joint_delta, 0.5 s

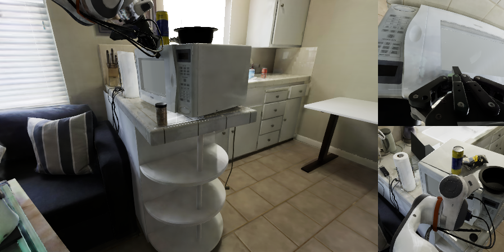R joints 7 -10 -5 -123 -4 153 3, 653 22 272, 63 2 -77, -3 100 0, 1. Camera 59 -628 271, 73 58 -36, 62 -78 -1

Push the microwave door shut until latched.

R498559493564506511495499
